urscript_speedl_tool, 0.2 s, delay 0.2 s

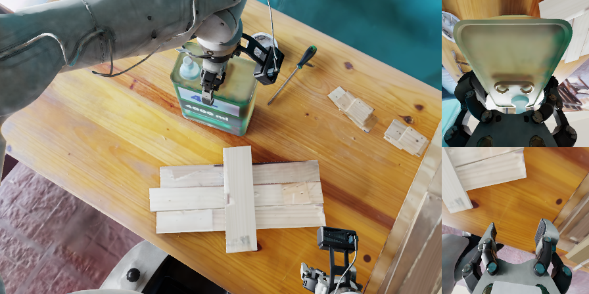R 222 782 -67, 4 94 34, 99 0 -13, 85. L -7 683 338, -1 100 -2, -33 -2 -94, 117. Camera 878, 0 97 26, 100 0 0

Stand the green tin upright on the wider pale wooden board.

speedl(in_tool([0.000, 0.000, 0.000, 0.00, 0.00, 0.00]), a=5) # right
rq_move(74) # right
speedl(in_tool([-0.002, 0.002, -0.001, -0.01, 0.00, 0.01]), a=5) # left
rq_move(94) # left
